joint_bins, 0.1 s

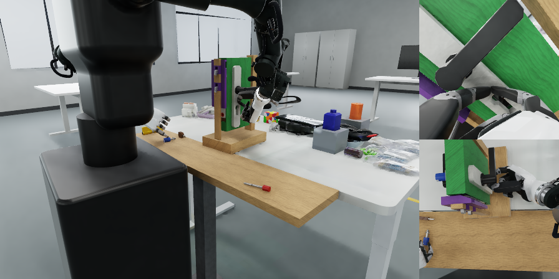R joints 75 -16 -31 59 31 22 2, 435 -12 181, -16 99 -1, 70 11 -71, 0, tips -3 127 199, -4 148 204, -13 120 143, -34 125 145, -52 130 146. L joints 14 41 -49 -91 -140 32 9, 236 213 32, 62 -3 -78, -4 -100 1, 34, tips 11 108 207, 12 162 212, 20 120 144, 41 126 145, 59 131 145. Camera -231 -769 348, 55 78 -30, 81 -58 -1

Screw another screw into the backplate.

128 128 128 128 128 128 128 0 128 128 128 128 128 128 128 128 128 128 128 128 128 128 128 127 126 129 131 129 129 129 98 128 128 128 128 128 128 128 128 128 128 128 128 128 128 128
